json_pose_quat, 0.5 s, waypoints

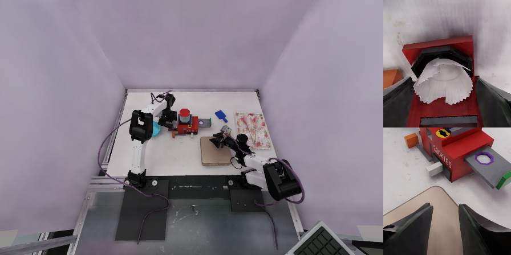R 256 -127 115, 58 80 -16, 81 -59 -1, 31. L 405 140 34, -1 3 -100, 98 -20 -2, 77. Camera -164 14 945, 51 -1 -86, 0 -100 1
{"right": {"position": [0.256, -0.127, 0.115], "rotation": [0.296, -0.680, -0.346, -0.574], "gripper": 0.031}, "left": {"position": [0.405, 0.140, 0.034], "rotation": [0.017, -0.775, -0.632, -0.006], "gripper": 0.077}}

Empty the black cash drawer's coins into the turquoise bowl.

{"right": {"position": [0.256, -0.126, 0.115], "rotation": [0.297, -0.681, -0.345, -0.574], "gripper": 0.030}, "left": {"position": [0.402, 0.140, 0.073], "rotation": [0.022, -0.775, -0.632, 0.000], "gripper": 0.078}}
